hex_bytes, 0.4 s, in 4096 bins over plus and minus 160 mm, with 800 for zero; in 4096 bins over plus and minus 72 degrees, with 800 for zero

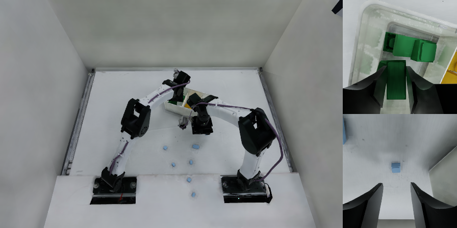R 184 909 453, 0 100 0, -10 0 100, 43. L 18 909 657, -1 81 58, 99 7 -8, 31. Camera 963, 0 86 52, 100 0 0

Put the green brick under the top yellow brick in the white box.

8067FA81B8087FA8008938047F97FF800800800FFF
